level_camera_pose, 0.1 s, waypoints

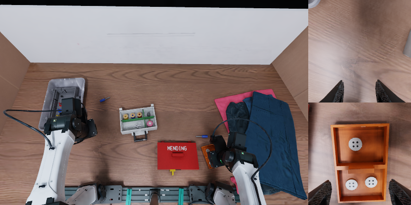R 303 819 122, -3 98 20, 97 -2 23, 58. L -278 712 206, -5 98 19, 93 -2 36, 32. Camera 876, 1 89 45, 100 -1 0
R576705281497598520597498523058 L431678301495598519593498536032

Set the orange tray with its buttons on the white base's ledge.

R576708281496599516597501524058 L430678301494598519593499536032
